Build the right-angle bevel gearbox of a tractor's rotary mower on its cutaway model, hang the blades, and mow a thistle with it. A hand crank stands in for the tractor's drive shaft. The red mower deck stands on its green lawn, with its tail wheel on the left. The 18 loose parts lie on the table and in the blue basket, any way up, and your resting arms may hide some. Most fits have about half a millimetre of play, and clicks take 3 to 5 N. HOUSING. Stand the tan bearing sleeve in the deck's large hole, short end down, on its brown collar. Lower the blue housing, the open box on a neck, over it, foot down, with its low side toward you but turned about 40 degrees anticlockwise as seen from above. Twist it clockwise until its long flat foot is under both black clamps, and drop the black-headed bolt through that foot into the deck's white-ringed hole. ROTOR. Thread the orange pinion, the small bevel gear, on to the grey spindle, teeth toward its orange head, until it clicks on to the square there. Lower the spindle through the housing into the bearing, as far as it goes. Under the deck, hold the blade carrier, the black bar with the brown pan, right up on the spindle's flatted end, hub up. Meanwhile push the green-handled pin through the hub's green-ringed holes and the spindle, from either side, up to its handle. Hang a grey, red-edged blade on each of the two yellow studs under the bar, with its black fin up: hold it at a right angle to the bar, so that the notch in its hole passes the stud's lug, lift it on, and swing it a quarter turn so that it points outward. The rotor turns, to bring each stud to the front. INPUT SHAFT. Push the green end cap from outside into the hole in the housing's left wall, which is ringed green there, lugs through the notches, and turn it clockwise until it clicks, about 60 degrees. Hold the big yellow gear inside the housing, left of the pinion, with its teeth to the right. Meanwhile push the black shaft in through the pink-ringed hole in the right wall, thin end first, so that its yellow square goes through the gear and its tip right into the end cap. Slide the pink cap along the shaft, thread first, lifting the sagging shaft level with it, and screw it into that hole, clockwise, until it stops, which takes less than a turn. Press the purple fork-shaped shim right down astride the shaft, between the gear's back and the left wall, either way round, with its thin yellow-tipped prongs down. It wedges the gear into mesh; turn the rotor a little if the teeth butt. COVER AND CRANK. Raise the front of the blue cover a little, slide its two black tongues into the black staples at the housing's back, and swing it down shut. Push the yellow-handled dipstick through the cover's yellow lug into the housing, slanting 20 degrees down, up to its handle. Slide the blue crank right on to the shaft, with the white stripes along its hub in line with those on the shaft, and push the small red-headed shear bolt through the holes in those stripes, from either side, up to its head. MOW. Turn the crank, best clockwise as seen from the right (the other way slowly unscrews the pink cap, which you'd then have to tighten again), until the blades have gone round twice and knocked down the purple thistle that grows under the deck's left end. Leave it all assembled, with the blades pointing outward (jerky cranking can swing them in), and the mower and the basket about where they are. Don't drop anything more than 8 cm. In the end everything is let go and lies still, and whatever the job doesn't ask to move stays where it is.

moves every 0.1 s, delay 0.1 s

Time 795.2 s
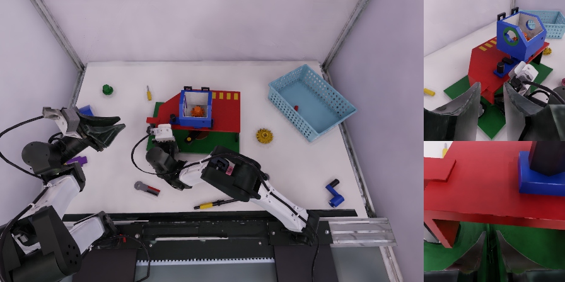C562 R459701365493509599600496507010 L434647341577488563564499423024

R496491507502501504500
R496491505502501504500
R496491504502501504500
R497491503502500504500
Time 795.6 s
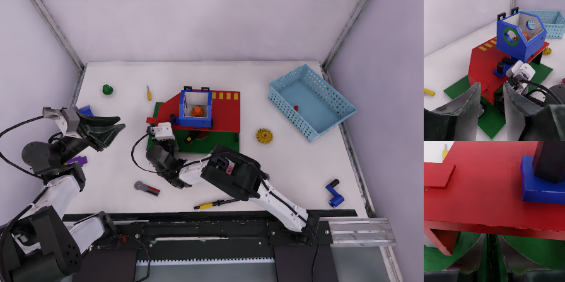C562 R459701366493509599600496507010 L434647341577488563564499423024

R497490503502500504500
R497491503502500504500
R497491503502500504500
R497491502502500504500
R497492501502500503500
R498494500502500503500
